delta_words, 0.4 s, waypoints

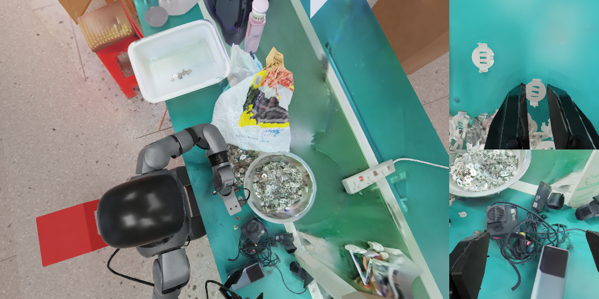R 75 662 -276, 62 59 52, 64 1 -77, 80. L 16 862 -39, 14 94 -30, -91 0 -42, 16. Camera 875, 0 98 18, 100 0 0

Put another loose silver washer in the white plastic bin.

R right 0 tipaway 0 L left 34 up 96 near 12 tipnear 11 cw 8 tipleft 4 close 16
